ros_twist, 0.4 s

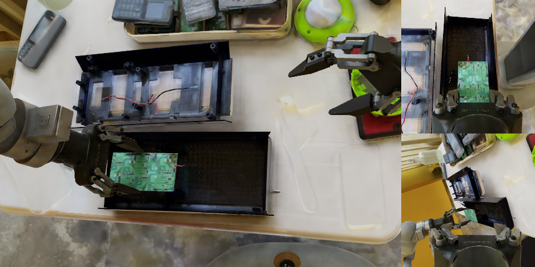R 347 -133 204, -8 87 -49, -35 -49 -80, 84. L 270 156 68, -10 -36 -93, -99 3 10, 62. Camera 150 -194 853, 21 29 -93, 4 -96 -29

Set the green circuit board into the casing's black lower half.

right_twist: {linear: {x: 0.000, y: 0.000, z: 0.001}, angular: {x: 0.00, y: 0.00, z: 0.00}}
right_gripper: {position: 0.085}
left_twist: {linear: {x: 0.001, y: 0.002, z: -0.026}, angular: {x: 0.00, y: 0.01, z: 0.00}}
left_gripper: {position: 0.022}
